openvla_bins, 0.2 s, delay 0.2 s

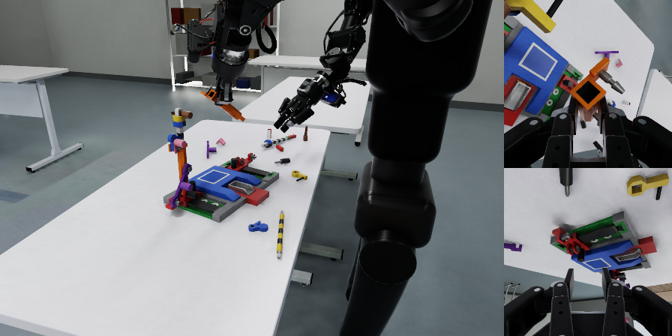R 89 -127 1118, -65 76 -1, 45 37 -81, 36. L -80 -173 899, -24 42 87, -7 -91 42, 22. Camera 470, 0 -92 -40

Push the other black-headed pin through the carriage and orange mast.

137 138 143 132 139 118 104 128 128 128 128 128 128 0
